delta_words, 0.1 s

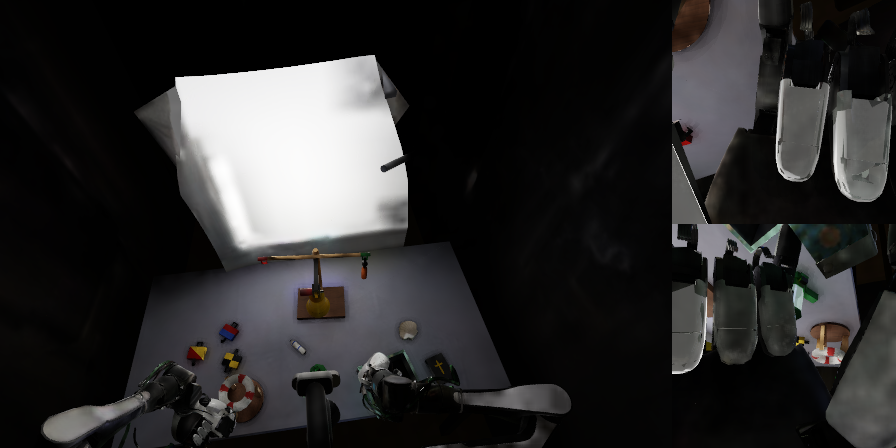R 112 1010 256, -9 87 -49, 31 -44 -84, 63, tips 42 112 68, 44 24 76, 27 72 3, 40 72 -13, 54 69 -27. L -327 1081 209, 72 69 9, -62 69 -37, 38, tips 30 -95 68, 27 -31 71, 28 -67 7, 43 -64 -4, 59 -60 -15. Camera 1175, -2 76 65, 100 3 0

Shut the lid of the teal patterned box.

R down 7 away 1 tipaway 0 open 4i500500500 L right 5 near 2 tipnear 2 ccw 4 tipright 2 open 6t500500500i500499500
